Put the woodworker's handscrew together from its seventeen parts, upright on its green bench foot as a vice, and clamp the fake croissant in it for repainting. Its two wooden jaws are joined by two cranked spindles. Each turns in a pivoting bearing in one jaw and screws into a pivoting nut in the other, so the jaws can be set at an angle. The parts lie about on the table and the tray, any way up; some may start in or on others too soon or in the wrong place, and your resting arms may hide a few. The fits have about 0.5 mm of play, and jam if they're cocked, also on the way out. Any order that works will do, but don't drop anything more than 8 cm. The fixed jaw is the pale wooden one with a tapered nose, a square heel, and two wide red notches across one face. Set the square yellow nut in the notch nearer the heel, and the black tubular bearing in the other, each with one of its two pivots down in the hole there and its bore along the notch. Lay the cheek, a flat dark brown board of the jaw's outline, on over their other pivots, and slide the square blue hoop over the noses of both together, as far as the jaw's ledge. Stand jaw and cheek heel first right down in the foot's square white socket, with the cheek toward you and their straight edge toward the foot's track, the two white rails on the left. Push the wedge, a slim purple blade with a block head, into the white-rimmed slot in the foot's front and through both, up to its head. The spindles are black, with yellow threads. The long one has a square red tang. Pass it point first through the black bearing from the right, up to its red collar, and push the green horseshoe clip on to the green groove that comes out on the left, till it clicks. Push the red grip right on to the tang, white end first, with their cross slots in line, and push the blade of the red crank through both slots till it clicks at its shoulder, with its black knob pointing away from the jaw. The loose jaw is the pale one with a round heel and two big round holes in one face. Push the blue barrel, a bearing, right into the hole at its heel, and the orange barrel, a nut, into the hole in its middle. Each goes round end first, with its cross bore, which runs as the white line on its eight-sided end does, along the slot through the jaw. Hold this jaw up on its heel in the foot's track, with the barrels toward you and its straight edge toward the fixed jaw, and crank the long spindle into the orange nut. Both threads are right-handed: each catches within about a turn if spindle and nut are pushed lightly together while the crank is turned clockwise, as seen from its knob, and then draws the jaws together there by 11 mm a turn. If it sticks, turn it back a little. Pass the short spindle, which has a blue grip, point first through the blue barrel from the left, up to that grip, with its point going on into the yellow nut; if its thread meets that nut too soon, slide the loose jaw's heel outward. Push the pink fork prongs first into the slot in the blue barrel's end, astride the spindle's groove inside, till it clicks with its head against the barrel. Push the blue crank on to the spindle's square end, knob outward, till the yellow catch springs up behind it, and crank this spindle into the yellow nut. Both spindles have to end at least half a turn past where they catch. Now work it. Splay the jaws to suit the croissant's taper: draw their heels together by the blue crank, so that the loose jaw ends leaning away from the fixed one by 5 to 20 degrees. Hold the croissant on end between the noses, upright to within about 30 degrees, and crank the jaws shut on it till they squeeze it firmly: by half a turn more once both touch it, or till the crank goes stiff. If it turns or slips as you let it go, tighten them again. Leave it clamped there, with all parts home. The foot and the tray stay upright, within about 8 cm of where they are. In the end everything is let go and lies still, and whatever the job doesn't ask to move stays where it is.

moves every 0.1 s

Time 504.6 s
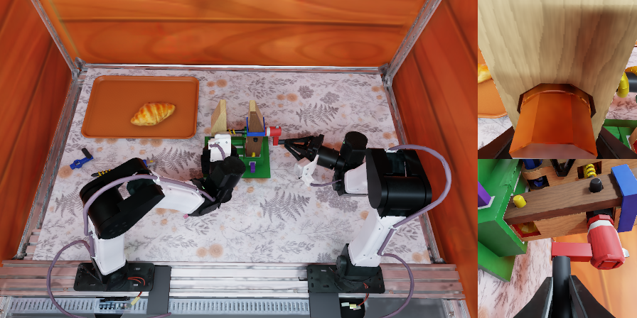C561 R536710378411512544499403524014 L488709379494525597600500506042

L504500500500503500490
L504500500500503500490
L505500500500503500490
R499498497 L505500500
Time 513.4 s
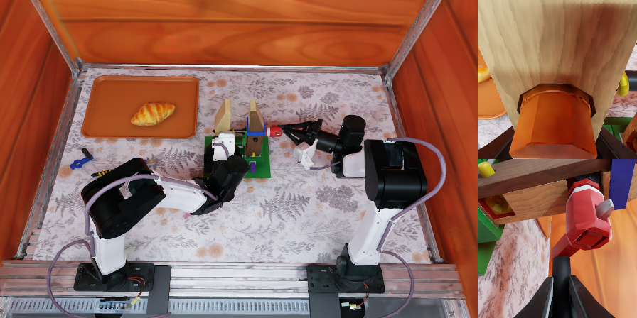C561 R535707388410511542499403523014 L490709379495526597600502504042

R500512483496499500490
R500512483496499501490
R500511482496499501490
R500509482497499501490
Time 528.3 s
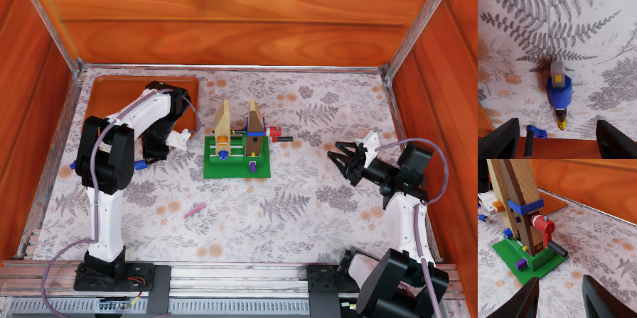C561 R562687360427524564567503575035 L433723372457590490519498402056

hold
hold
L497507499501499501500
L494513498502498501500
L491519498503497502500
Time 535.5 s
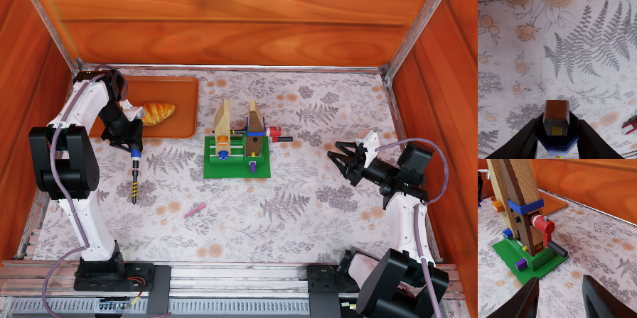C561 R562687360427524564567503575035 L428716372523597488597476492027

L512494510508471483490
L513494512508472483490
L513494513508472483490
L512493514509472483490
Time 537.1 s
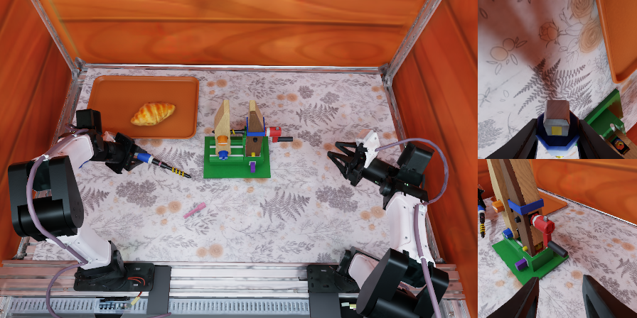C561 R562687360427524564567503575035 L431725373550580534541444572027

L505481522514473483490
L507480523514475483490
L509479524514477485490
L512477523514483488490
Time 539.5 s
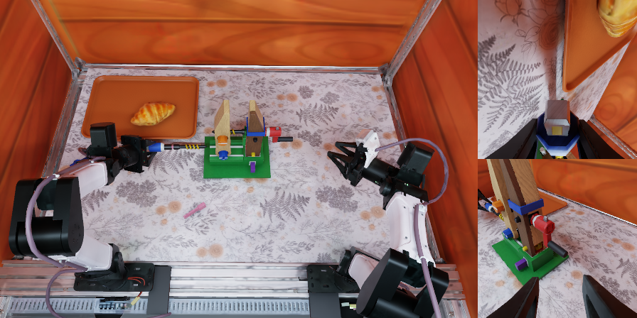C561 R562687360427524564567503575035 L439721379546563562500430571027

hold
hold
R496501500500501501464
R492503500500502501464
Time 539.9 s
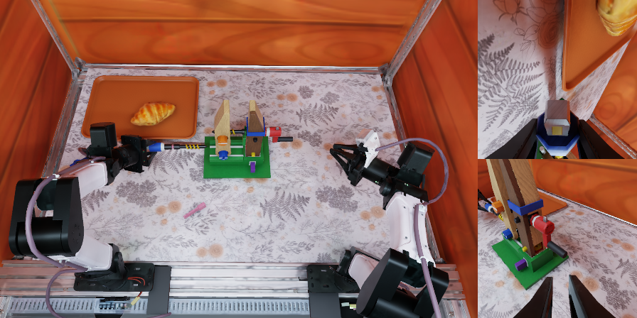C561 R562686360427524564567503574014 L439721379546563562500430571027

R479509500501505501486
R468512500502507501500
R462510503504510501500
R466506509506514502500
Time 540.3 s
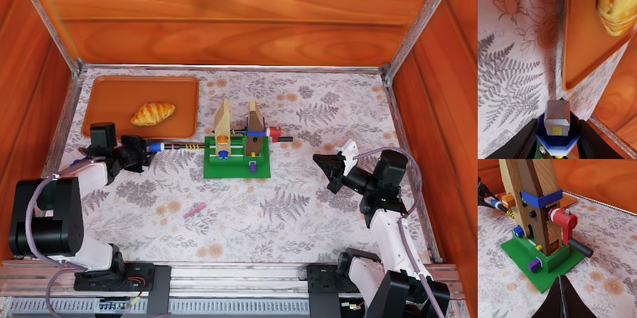C561 R549694357427525563566505575000 L439721379546563562500430571027

R476501513507516502500
R478500515508519503500
R477498516509520504500
R480498514508518504500
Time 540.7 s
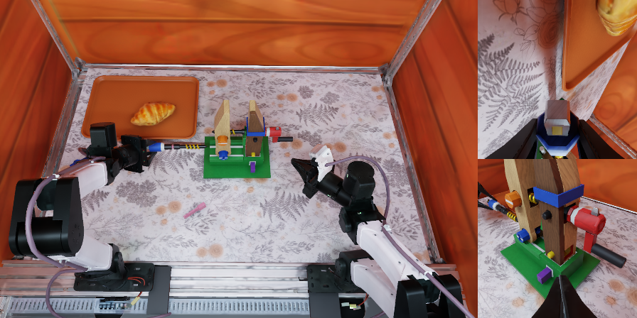C561 R535699356430523568570503571000 L439721379546563562500430571027

R481499516508520505500
R481499517509521506500
R480496514509519506500
R481493514511520507500
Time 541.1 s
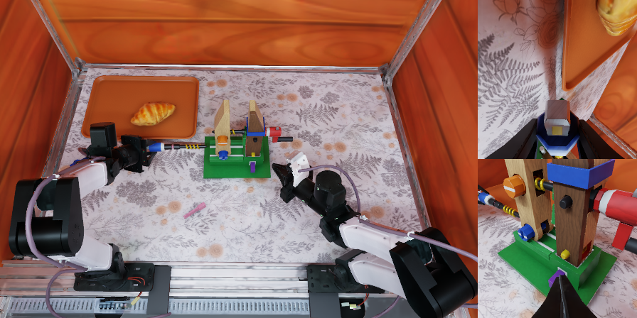C561 R524706357437525573576502565000 L439721379546563562500430571027

R480488515512521508500
R477490513512521509500
R476487514512521510500
R475478518514521513500
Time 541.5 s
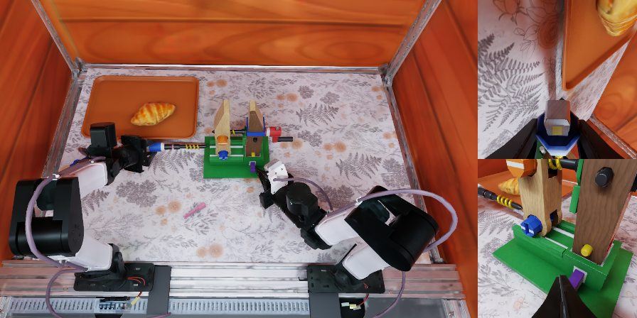C561 R513714357445525580582498557000 L439721379546563562500430571027

R477474519514520514500
R485475516512517513500
R491478516509515512500
R493481515507513511500
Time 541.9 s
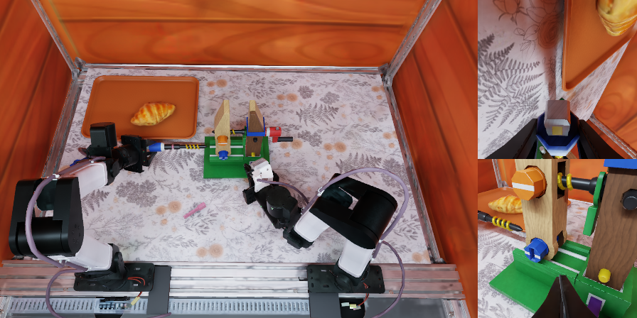C561 R506713360452517586587497549000 L439721379546563562500430571027

R492486514506510509500
R492490511505508507500
R494491508504507506500
R495490507503506506500
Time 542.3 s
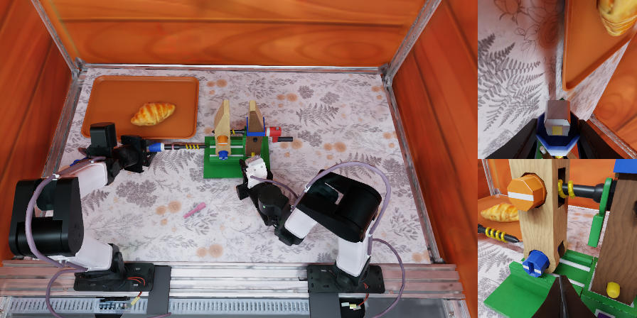C561 R503713363457513589590499544000 L439721379546563562500430571027

R496490507503505506500
R497492509503505505500
R497494509502504505500
R499493508502504505500
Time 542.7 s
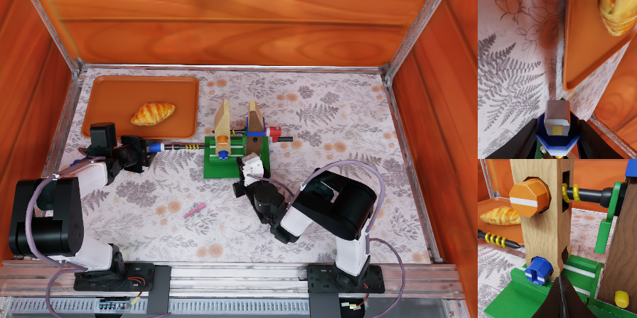C561 R501713365458512590590499543000 L439721379546563562500430572027

R501491506502504505500
R502493504502503504500
R502493504502503504500
R502493504502503504500
R502494503502503504500
R502494503502503504500
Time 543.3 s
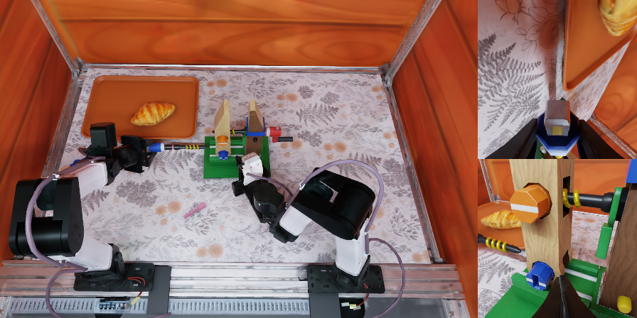C561 R500712366458510590591501542000 L439721379546564562500430572027

R502495503501503503500
R501496502
R501497501
hold
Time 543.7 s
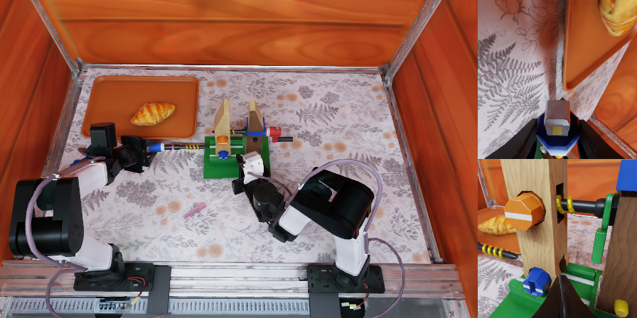C561 R501711367460509591592502540000 L439721379546564562500430572027

hold
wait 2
R499500504
R498500508
R496500514
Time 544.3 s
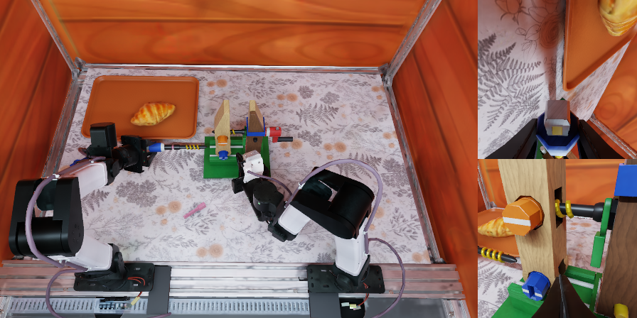C561 R501709368461507592592503539000 L439721379546564562500430572027

R495503518
R495508515499498498500
R493512511498497497500
R492513508498496496500
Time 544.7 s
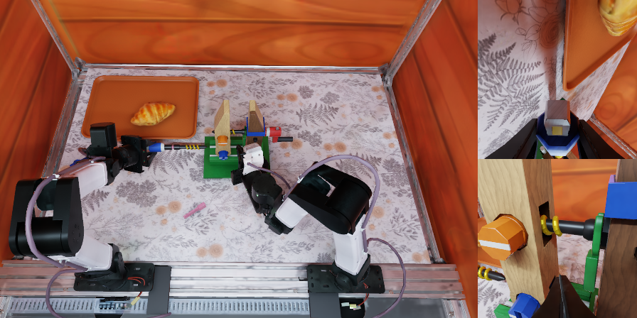C561 R500708373463505593593505536000 L439721379546564562500430572027

R491511508498496496500
R492511508498496496500
R493512505497496496500
R493513505497496495500
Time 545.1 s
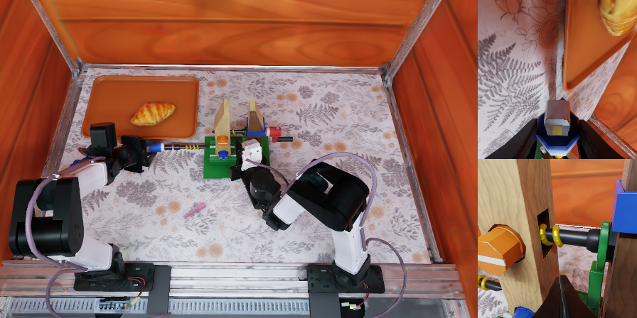C561 R499707376463504593593506537000 L439721379546563562500430572027

R492514505497496495500
R493515505497496495500
R494516503496497494500
R495516501496497494500
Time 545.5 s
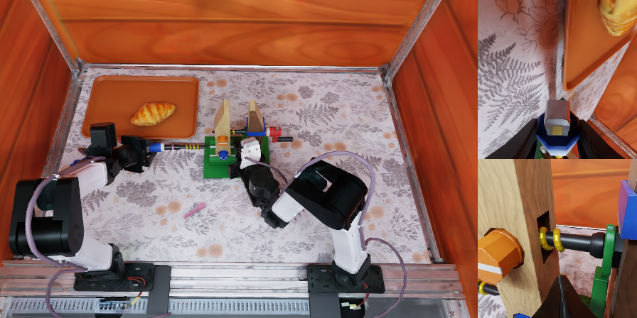C561 R499708377463503593593506537000 L439721379546563562500430572027

R495514500497497494500
R496514499497497495500
R496514499497497495500
R497512499497497495500
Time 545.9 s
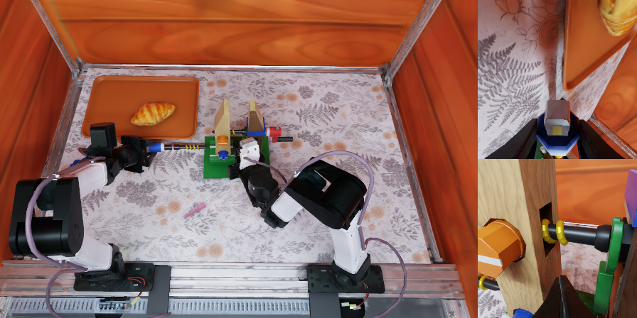C561 R498709377462505592593505538000 L439721379546563562500430572027

R498508500498498497500
R499504500
hold
hold
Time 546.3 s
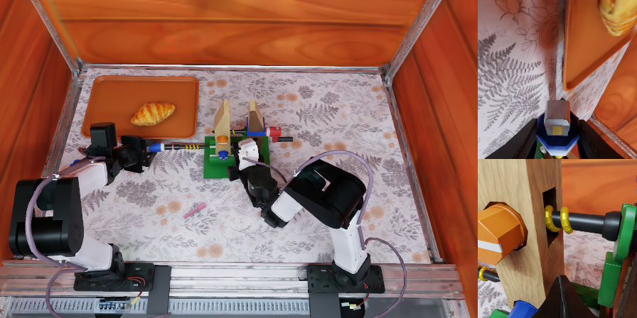C561 R498711377460508591592503539000 L439721379546563562500430572027

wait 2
L503501500500500499490
L507503500499500498490
L510504500
L511505500499500497490
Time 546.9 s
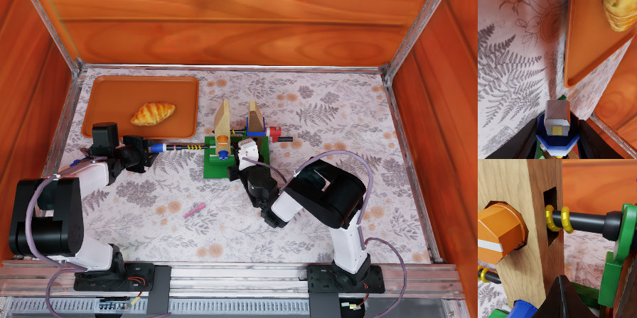C561 R497711377460508591592503539000 L441721379548564561500431572027

L508506501
L507507501500498497490
L507509501500498497490
L507510499
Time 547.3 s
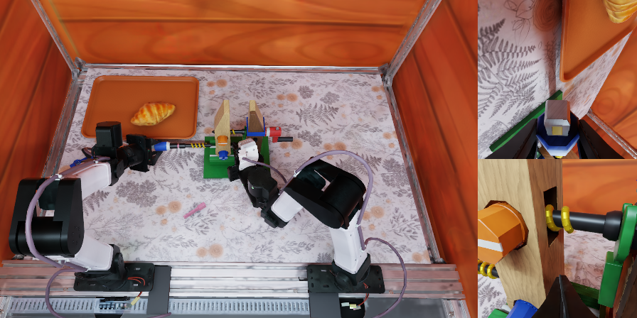C561 R497712377460508591592503540000 L444719380549561562498430571027

L504513498
L502515496497499499490
L500515496497499500490
L500516496497499500490
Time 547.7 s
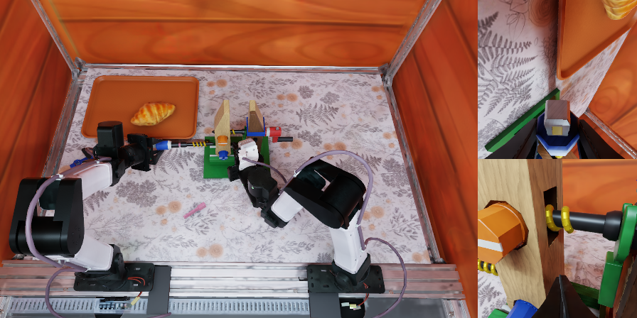C561 R497712377460508591592503540000 L445719380550561562497430571027

L500515496
L500515496
L500513496
L500508497
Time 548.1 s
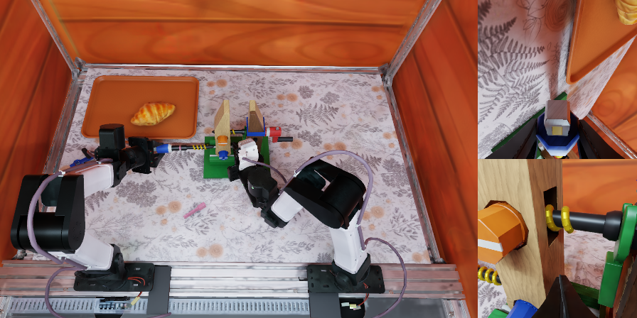C561 R497712377460508591592503540000 L445723379549563561496432573027

L500502500
hold
hold
hold
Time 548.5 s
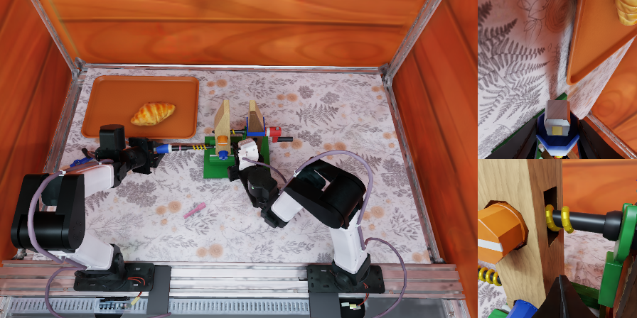C561 R497712377460508591592503540000 L445723379549562561496431573027

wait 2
L503501499
L506501499
L508501500
L508501500
L506501500
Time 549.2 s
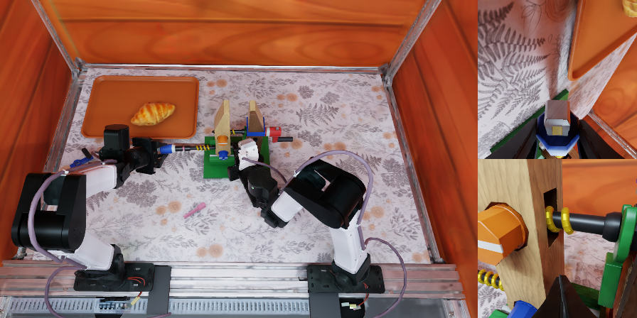C561 R497711377460508591592503540000 L447723379550562561497431573027

L506501500
L506501501
L506501501
L506501501500499499490
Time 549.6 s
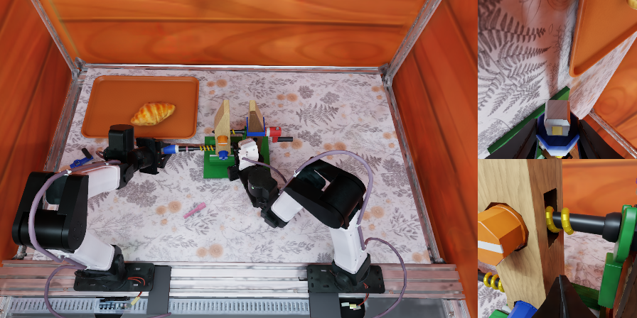C561 R497711377460508591592503540000 L450723379550562560497432573027

L506500501
L506500501
L506500501
L506499502500500501490
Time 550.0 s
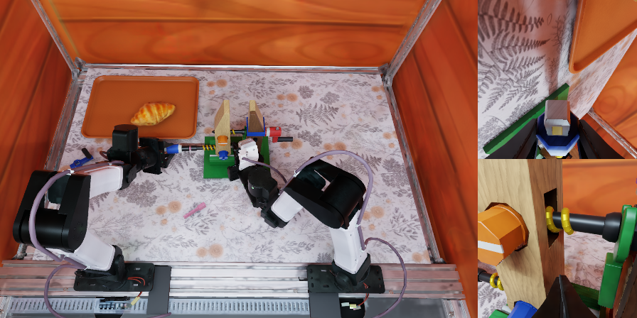C561 R497711377460508591592503540000 L452723379550562561496432573027

L506499502
L507498502
L509497503
L509496504
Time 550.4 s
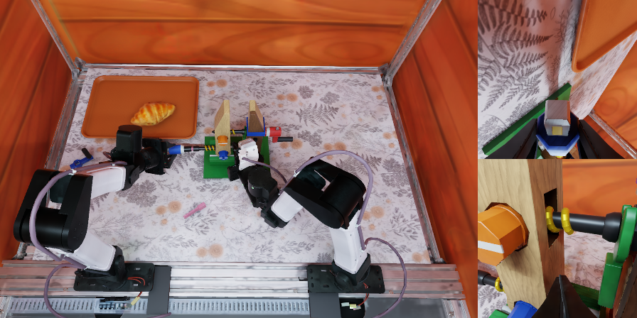C561 R497711377460508591592503540000 L454723379549563561496432573027

L510495504500502501490
L511494505
L511494505
L510495504
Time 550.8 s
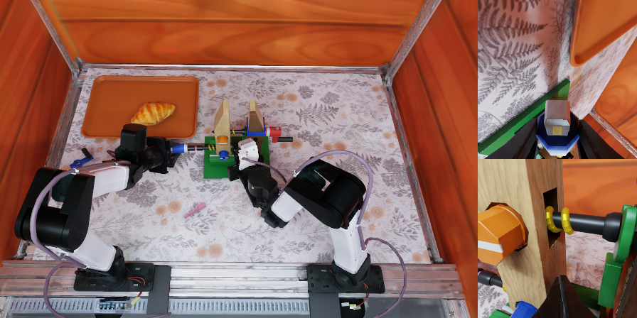C561 R497711377460508591592503540000 L456723379549562561497431573027

L509496504499502501490
L510496504
L511496504
L512496503
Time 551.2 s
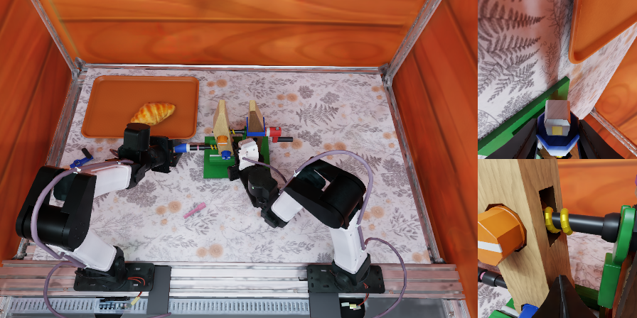C561 R498711377461508592592503539000 L458723380549563560498431573027

L512496503
L500500500500500500490
R498500499 L500500500
hold
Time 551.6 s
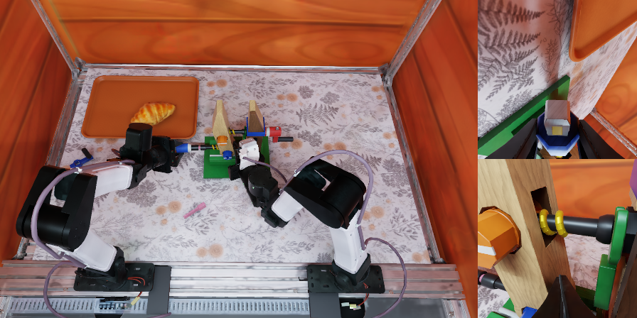C561 R498711378461508592592503538000 L459722380549563560498432573027

hold
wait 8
R499500499500499499500 L503500501503500500490
R499499498500498499500 L505499502507500501490
R498499497 L508499502505500501490
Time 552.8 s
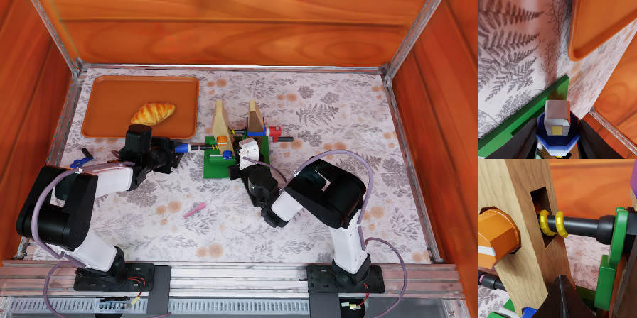C561 R498711378461508592592503538000 L459723380549561562498430571027

R497498496500497500500 L511498502502500502490
R495498496500496500500 L514498501493501501490
R494498496500496500500 L517498499486501501490
R492498495500495500500 L519496500494502502490
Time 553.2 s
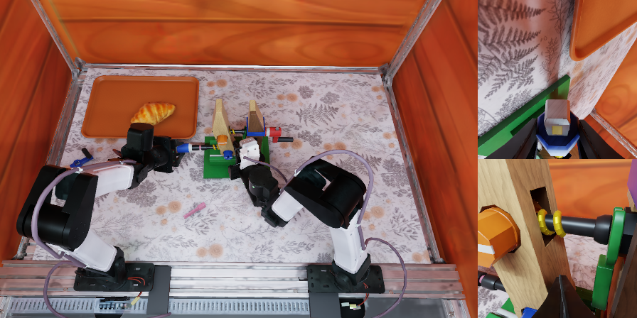C561 R499711378462508592592503538000 L460723380548563560497432573027

R489499494500495500500 L520496500504502501490
R486499492500494500500 L520496500507502500490
R485499492500493500500 L522496501507502500490
R483499491500492500500 L524495502498503499490
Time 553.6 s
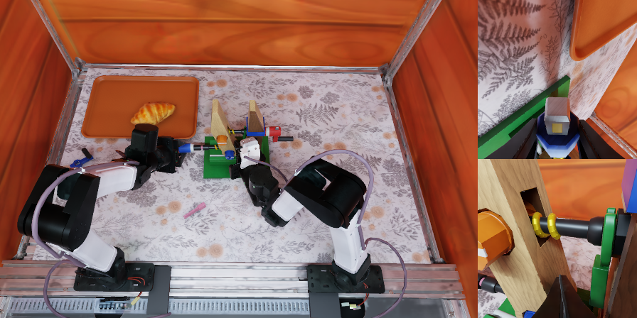C561 R499711378463508593593503537000 L461723380546564562497431573027

R481499491500492500500 L527496502490504499490
R480499490500491500500 L529495500497506498490
R478500489500490500500 L530494498507506498490
R474500487500488500500 L530492496510506497490
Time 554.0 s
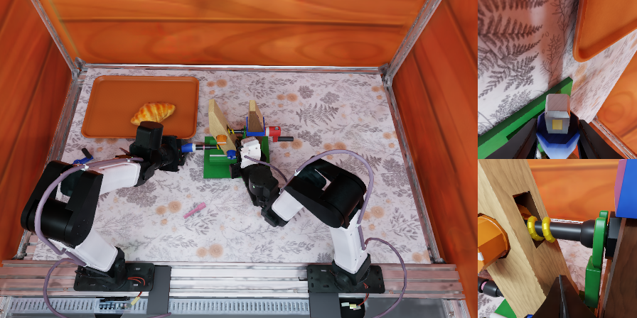C561 R500711379465507593594503535000 L463724381544566561496433574027

R473500487500488500500 L532490496508506497490
R471501486500487501500 L534488497499508497490
R470501486500487501500 L537487498491509496490
R467501485500485501500 L538488499498510496490
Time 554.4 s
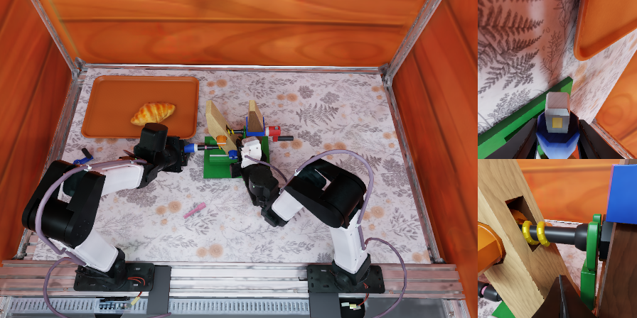C561 R501710379466506594594503534000 L464724381542567561496434575027

R465502484500484500500 L539489498507510496490
R464503483499484500500 L540489497510510495490
R463503483499483500500 L542489496509510494490
R463503483499483500500 L541487496507511494490
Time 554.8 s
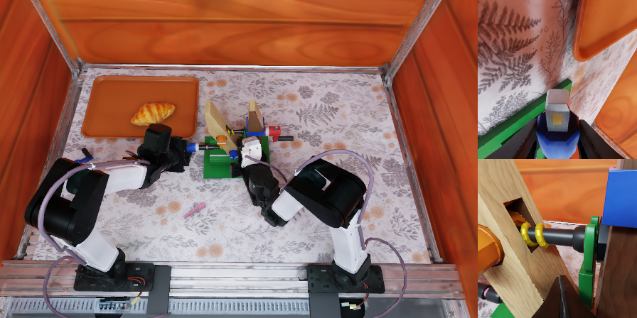C561 R501710379467506594594503533000 L465725382539566564496432573027

R463503483499483500500 L543486494499512493490
R464504483499484500500 L537488492490511493490
R467504483499484500500 L532486493497511494490
R469505483499485500500 L530486493507511494490
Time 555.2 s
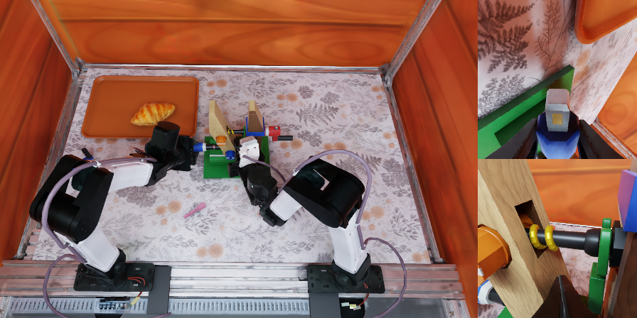C561 R499709379465505594594503535000 L470724382542567561497434575027

R471505484498485500500 L525487493510510494490
R471505484498485500500 L525486494510510494490
R471505484498485500500 L525487494503510495490
R471505484498485500500 L525487494498511495490
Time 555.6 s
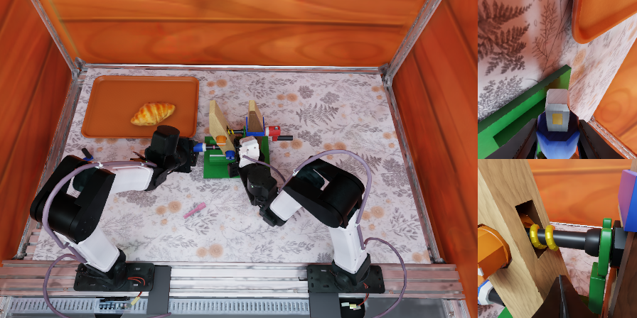C561 R499709379465505594594503535000 L470724382541564565496430571027

R471505484498485500500 L525487494498511495490
R471505484499485500500 L525487494498511495490
R471505484498485500500 L525487494499511495490
R471505484498485500500 L525487493499511495490
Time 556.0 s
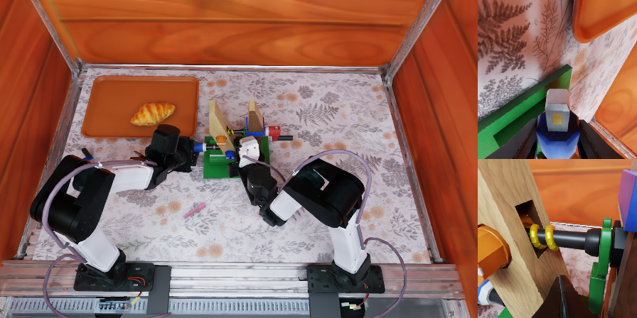C561 R499709379465505594594503535000 L471724382541564564496431572027

R471505484498485500500 L525487493500511495490
R471505484498485500500 L525487493500510495490
R471505484498485499500 L524488494500510494490
R471505484498485499500 L523488494500510494490
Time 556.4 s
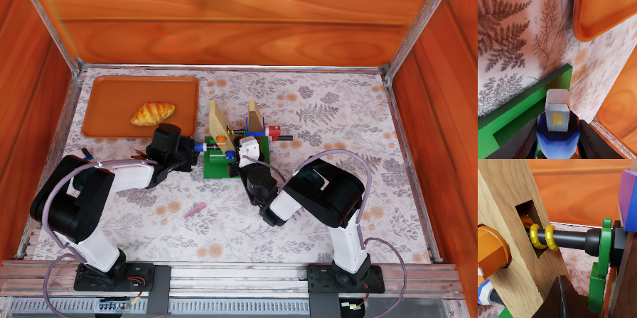C561 R499709379465505594594503535000 L471724382541565563497431573027

R471505484498485500500 L523488494501510494490
R471505484498485500500 L522489494501510494490
R471505484498485500500 L522489494501510494490
R471505484498485499500 L521489494501509494490
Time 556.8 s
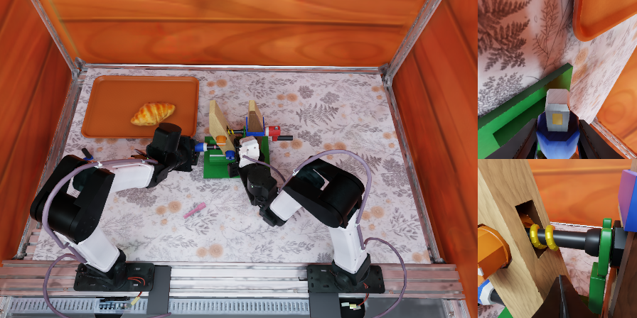C561 R499709379465505594594503535000 L471724382541566563497432573027

R477504485498487499500 L518491495504505496490
R483504487498489499500 L514493497506501499490
R485503487498489498500 L509496498508496502490
R486503487498489498500 L500500500509491505490
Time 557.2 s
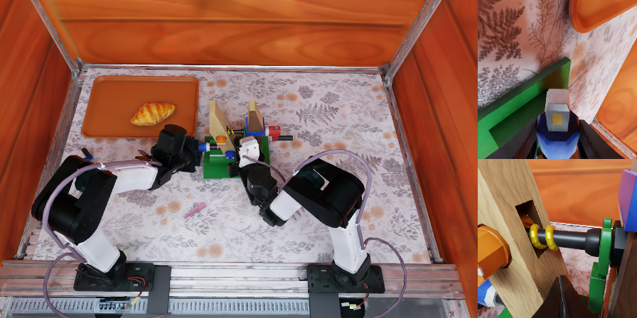C561 R499709379465505594594503535000 L474723381539565566498429571027

R481503485498488499500 L499500500501491504490
R476503483498486499500 L497501500492493502490
R472503482498485499500 L496501500490495501490
R467502480499483499500 L497500500490496501490
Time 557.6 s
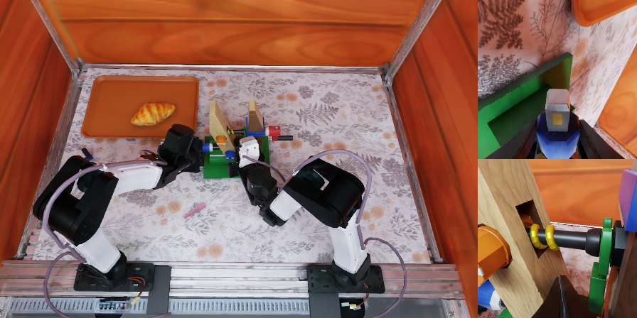C561 R499709379465505594594503535000 L475723381535567565498431572027

R463502478499482500500 L499499500501496500490
R460502477499481500500 L500498501509497499490
R460502477499481500500 L500498502512497499490
R459502476499480500500 L501497503506498498490
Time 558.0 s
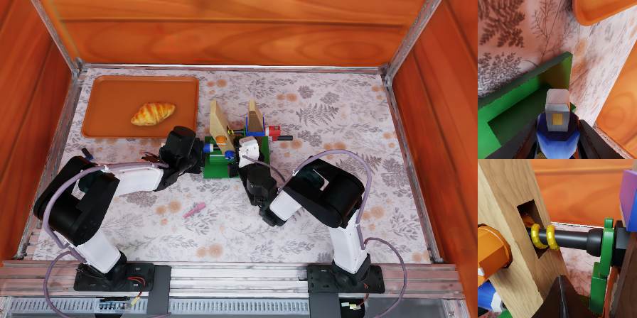C561 R499709379465505594594503535000 L476723381534566567497430571027

R458502476499480500500 L503497504498499498490
R459502477499480500500 L505497504493500498490
R459502477499480500500 L506497504490500498490
R459502477499480500500 L505499502499500497490
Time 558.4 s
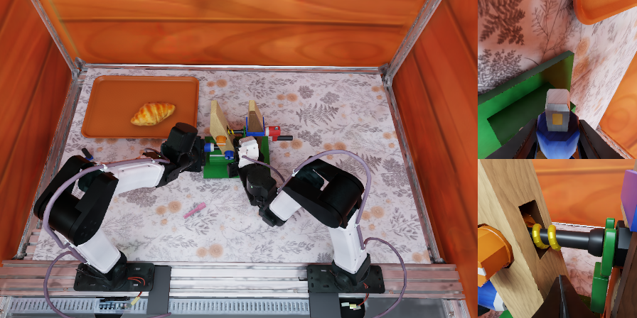C561 R498709379465505594594503535000 L476723381533570564498433574027

R459502477499480500500 L505499501510500496490
R459502476499480500500 L505499501511499496490
R459502477499480500500 L504498502509499496490
R459502477499480500500 L504497502502500497490
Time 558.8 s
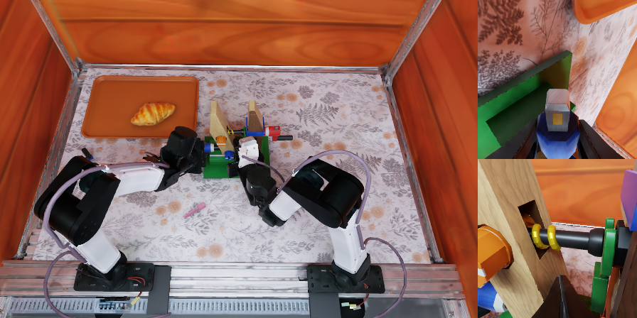C561 R498709379465505594594503534000 L476723381534566567497430571027

R459502477499480500500 L504497503498500498490
R459502477499480500500 L504497503498500498490
R459502477499480500500 L504497502
R459502477499480500500 L504497502
